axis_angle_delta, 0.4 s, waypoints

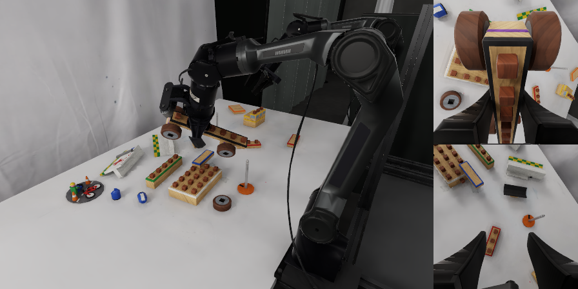R 364 -109 243, 45 41 -80, 82 -54 19, 50. L 346 224 218, 43 -38 -82, 38 -75 55, 31. Camera -47 715 497, 50 -73 -47, -83 -56 0

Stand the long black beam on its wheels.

right position: 2.1 13.4 -1.6; rotation: -0.27 -0.44 0.86 14.4; gripper: 5.0
left position: 4.0 -2.4 -2.9; rotation: -0.29 0.56 0.77 23.3; gripper: 0.0
